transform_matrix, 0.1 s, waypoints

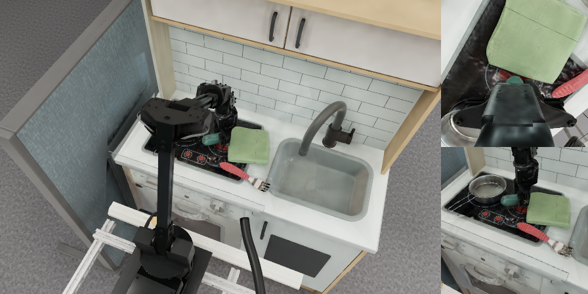R 335 22 92, -5 0 -100, -78 -63 4, 24. Camera -183 -186 859, 52 21 -82, 38 -92 0
matrix: 0.625 -0.779 -0.050 0.335 -0.780 -0.626 0.000 0.022 -0.031 0.039 -0.999 0.092; gripper: 0.024

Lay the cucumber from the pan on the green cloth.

matrix: 0.619 -0.785 -0.005 0.349 -0.785 -0.619 0.001 -0.027 -0.004 0.003 -1.000 0.106; gripper: 0.012
